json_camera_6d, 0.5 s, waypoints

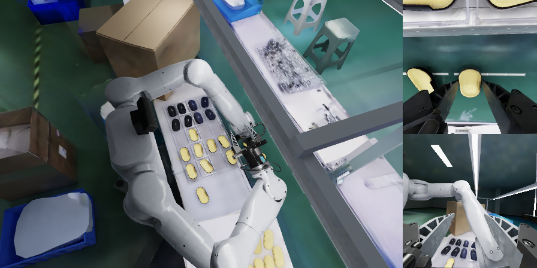R 145 -16 850, -44 -88 19, 90 -41 16, 60. L 266 45 1211, 32 40 86, -33 -80 50, 45. Camera 1087, 0 -50 -86
{"right": {"position": [0.145, -0.016, 0.850], "rotation": [0.065, -0.245, -0.967, 0.897, -0.409, 0.164], "gripper": 0.060}, "left": {"position": [0.266, 0.045, 1.211], "rotation": [-0.888, 0.443, 0.124, -0.330, -0.802, 0.498], "gripper": 0.045}}

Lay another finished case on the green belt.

{"right": {"position": [0.145, -0.016, 0.850], "rotation": [0.065, -0.245, -0.967, 0.898, -0.408, 0.164], "gripper": 0.060}, "left": {"position": [0.268, 0.042, 1.208], "rotation": [-0.888, 0.443, 0.124, -0.331, -0.801, 0.498], "gripper": 0.060}}
